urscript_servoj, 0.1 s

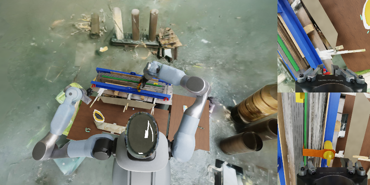R joints 59 73 -100 79 -100 30 44, 539 37 694, 3 39 -92, -100 6 0, 63. L joints 86 -11 -73 -117 15 -18 77, 437 414 743, 50 -5 -87, -66 63 -41, 21. Camera -101 0 1794, 46 3 -88, 4 -100 -2
servoj([1.0248, 1.2756, -1.7478, 1.3817, -1.7392, 0.5152, 0.7725]) # right
rq_move(100) # right
servoj([1.5040, -0.1975, -1.2680, -2.0502, 0.2547, -0.3136, 1.3500]) # left
rq_move(203) # left

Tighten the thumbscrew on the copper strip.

servoj([1.0263, 1.2488, -1.7210, 1.4426, -1.6387, 0.6129, 0.6335]) # right
rq_move(97) # right
rq_move(206) # left
